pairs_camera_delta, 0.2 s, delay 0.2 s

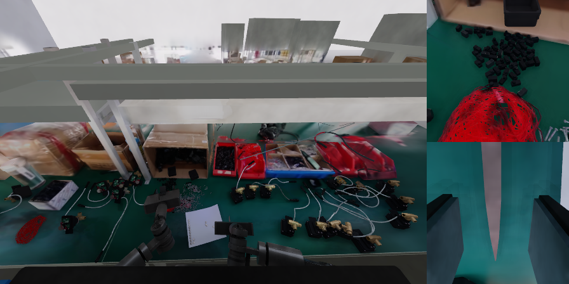R 82 410 704, 0 45 89, -100 -2 1, 32. L -259 262 783, -23 -13 96, 96 -17 21, 82. Base. Camera 787, 0 -78 -62

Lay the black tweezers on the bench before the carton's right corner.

R: position x=+1 y=+7 z=+6 rotation rx=+0.4 ry=+0.2 rz=-0.6 grip=-1 | L: position x=+0 y=+0 z=+0 | base forward=+0 left=+0 turn_left=+0.0
